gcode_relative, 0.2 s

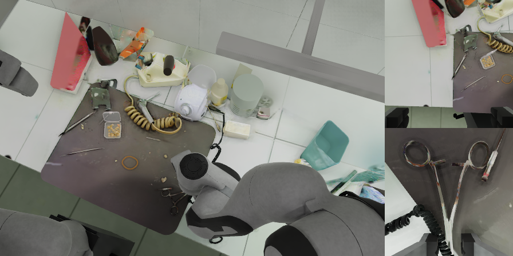R 310 47 13, 1 0 -100, 62 78 1, 22. L 308 553 337, 4 0 -100, 3 -100 0, 78. Camera 112 -33 1105, 33 14 -93, 39 -92 0

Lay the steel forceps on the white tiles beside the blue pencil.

T1 G91 G1 X1.5 Y1.1 Z-0.1 A0.2 B-0.2 C0.0 S18.5
